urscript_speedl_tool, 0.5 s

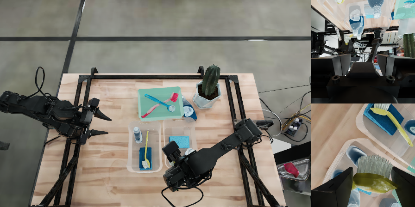R 81 849 124, -25 94 24, -58 -34 74, 41. L -198 749 248, 87 47 -12, 15 -3 99, 49. Camera 1043, 0 91 42, 100 0 0

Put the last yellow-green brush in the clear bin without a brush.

speedl(in_tool([-0.064, 0.094, -0.033, 0.03, 0.04, 0.71]), a=5) # right
rq_move(255) # right
speedl(in_tool([0.000, 0.000, 0.000, 0.00, 0.00, 0.00]), a=5) # left
rq_move(95) # left
